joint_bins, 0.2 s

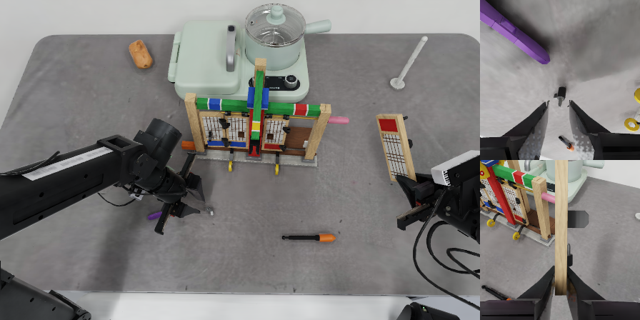R joints -20 39 42 -43 -38 -27, 244 -280 202, 74 35 -57, 43 -90 0, 10. L joints -27 94 56 -38 24 -98, 254 95 43, -2 -45 -89, 93 -33 15, 20. Camera -2 -1 702, 49 1 -87, 1 -100 0

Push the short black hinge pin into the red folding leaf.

128 128 128 128 128 128 0 127 130 128 131 128 128 58
